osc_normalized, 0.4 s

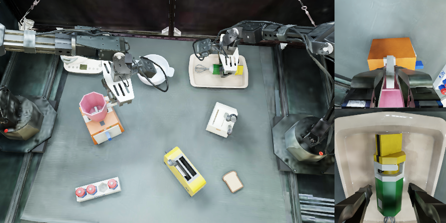R 276 -205 26, 0 8 -100, -100 -5 -1, 53. L 58 157 146, -11 18 -98, -87 -49 1, 12. Camera -305 -25 877, 41 1 -91, 7 -100 2

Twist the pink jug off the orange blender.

[0.000, 0.000, 0.000, 0.000, 0.000, 0.000, -0.81, 0.028, 0.015, -0.004, -0.002, 0.002, 0.133, 1.00]
